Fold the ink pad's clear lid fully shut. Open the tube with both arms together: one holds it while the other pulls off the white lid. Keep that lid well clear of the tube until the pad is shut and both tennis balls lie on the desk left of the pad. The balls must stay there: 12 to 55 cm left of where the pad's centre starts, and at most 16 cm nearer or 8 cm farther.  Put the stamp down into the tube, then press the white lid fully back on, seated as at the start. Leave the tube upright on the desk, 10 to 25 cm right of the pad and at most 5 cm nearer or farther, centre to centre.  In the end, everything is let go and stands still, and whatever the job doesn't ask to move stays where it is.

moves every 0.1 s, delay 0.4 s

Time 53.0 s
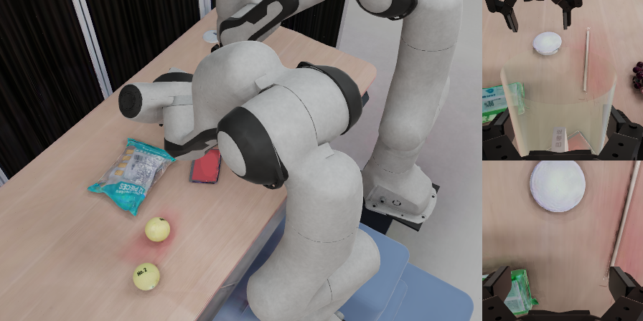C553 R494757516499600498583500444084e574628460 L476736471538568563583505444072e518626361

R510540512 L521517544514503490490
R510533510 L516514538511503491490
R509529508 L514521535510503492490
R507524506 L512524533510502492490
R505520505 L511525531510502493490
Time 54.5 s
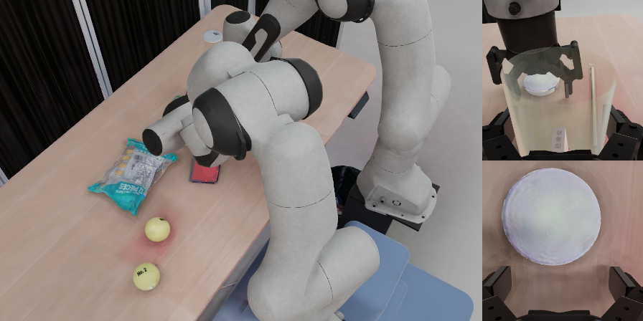C553 R499785522501600500582500443084e560639471 L489757490548545575582506443072e508640382

L502506512504501497490
L502504512504501496490
L502504511503501496490
L502504510503501497490
L502504510503501497490
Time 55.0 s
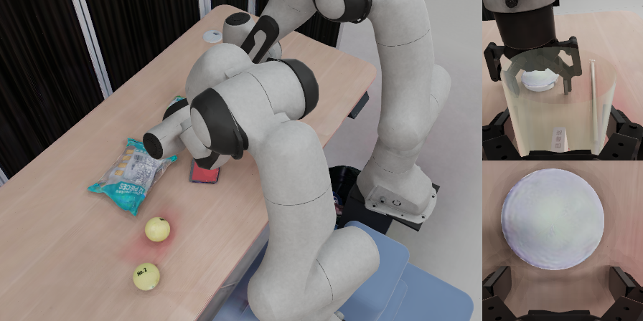C553 R498786522500600500582500443084e559640471 L489759490549544575582507443072e507642384

L502504510503501497490
L502504510503501497490
L502504509502501497490
L502504507
L501504504
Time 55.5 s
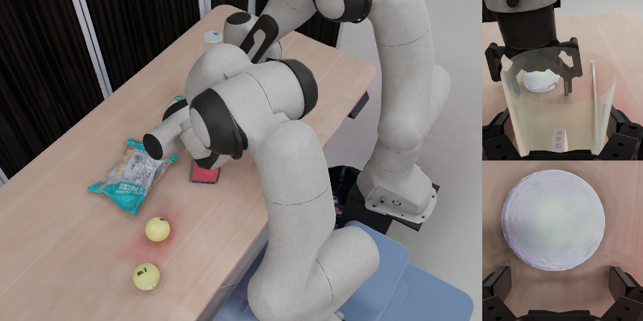C553 R498786522500600500582500443084e559640471 L489759490549544576582507443072e506642384

L501504501
L501504499
L501504498
L501504498
R501500506 L501504498
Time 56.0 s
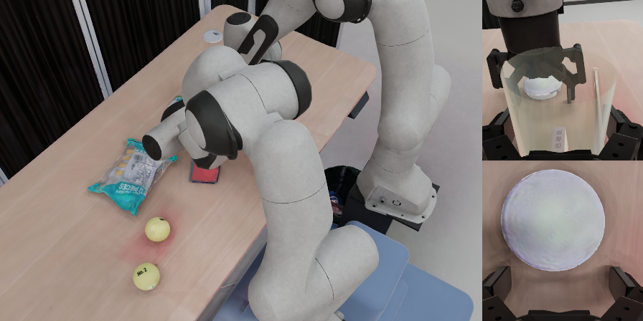C553 R498786522500600500582500443084e559640472 L489760493551540576582506443072e505644385

R503500513 L501504498
R508500520 L501504498
R514501525 L501504498
R518501527 L501504498
R520501527 L501504498
R514500518 L501504497
R507500509 L501504497
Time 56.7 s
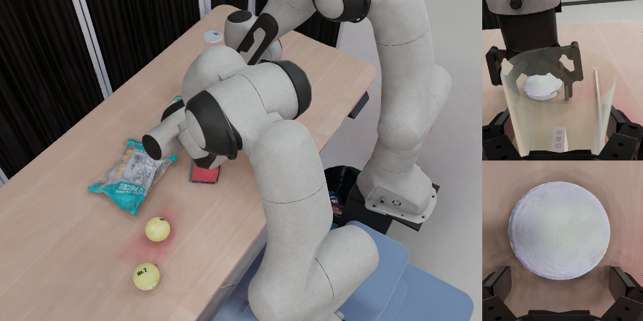C553 R500786527499600500582501443084e560640473 L489760493551540576582506443072e505644385

R502500501 L501504497
R499500497 L501504497
R499500496 L501504497
R499499496 L501504497
R499499497499500499460 L501504497
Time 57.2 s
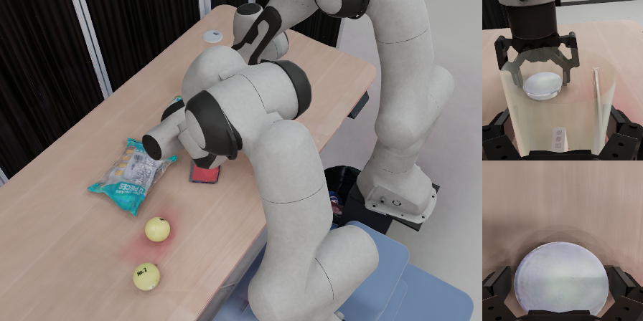C553 R505786534499600501582501442084e561641476 L489760493551540576582506443072e505644385

R500499497499500499460 L501504497
R500499498499500499460 L501504497
R501500499499500499460 L501504497
R501500499500501500460 L501504497
R501500499500501500460 L501504497
L501504497
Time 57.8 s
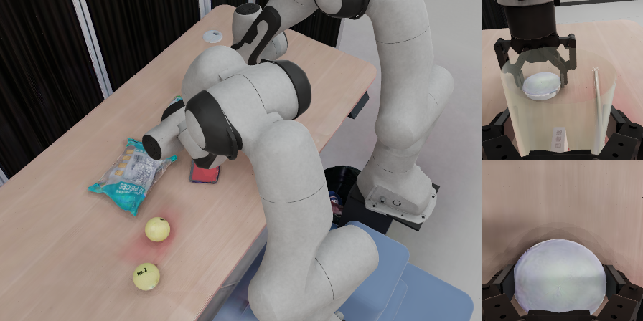C553 R504786534500600500582500443073e561641476 L489760493551540576582506443072e505644385

L501504497
L501504497
L501504497
R501481499 L501504497
R501461499 L501504497
R500438499 L501504497
R500420499 L501504497
R500411494 L501504497
R501410489502500501490 L501504497
R499418477502500502490 L501504497
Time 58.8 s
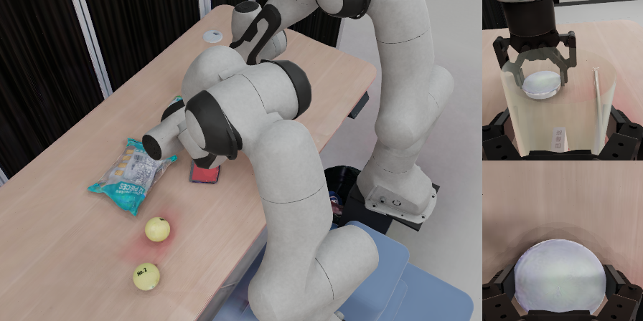C553 R504782533500600498582499443072e564638473 L489760493551540576582506443072e505644385

R498426468502500502490 L501504497
R496436457502500503490 L501504497
R494443450502500504490 L501504497
R494459448502500503490 L501504497
R495473448502501502490 L501504497
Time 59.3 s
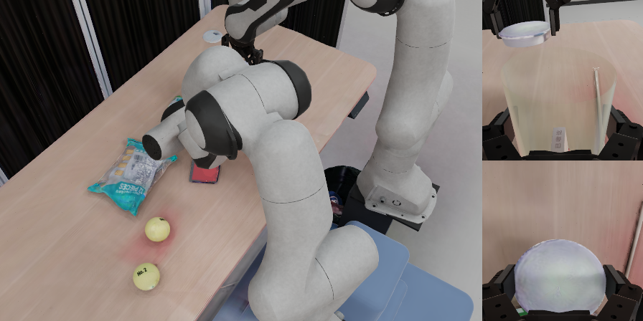C553 R499751529496600497582501443072e576628462 L489760493551540576582506443072e505644385

R496484451 L501504497
R497494454 L501504497
R497500459 L501504497
R498502466 L501504497
R499502473503501501490 L501504497
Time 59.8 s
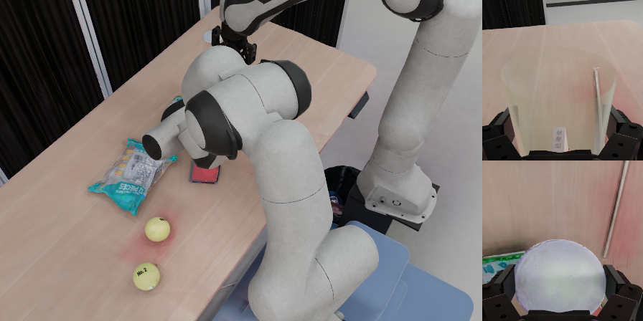C553 R492736510492600497582505443072e586623452 L489760493551540576582506443072e505644385

R501500482503501502490 L501504497
R502501488503501502490 L501504497
R503501491503502502490 L501504497
R503502493503502502490 L501504497
R503502493503502502490 L501504497
